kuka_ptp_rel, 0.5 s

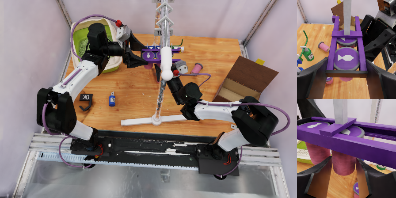R joints 52 85 33 70 21 -9, 312 -7 280, 83 48 29, 50 -87 2, 40. L joints -13 82 63 18 73 1, 311 63 332, 5 -100 0, -100 -5 0, 64. Camera -193 27 921, 46 2 -89, 6 -100 1

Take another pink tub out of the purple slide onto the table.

R: PTP_REL {A1 -5.66, A2 -6.37, A3 -4.19, A4 -2.49, A5 -4.61, A6 1.60}
R: GRIP(23.7)
L: PTP_REL {A1 0.09, A2 0.00, A3 0.02, A4 -0.03, A5 0.53, A6 -0.14}
L: GRIP(47.6)
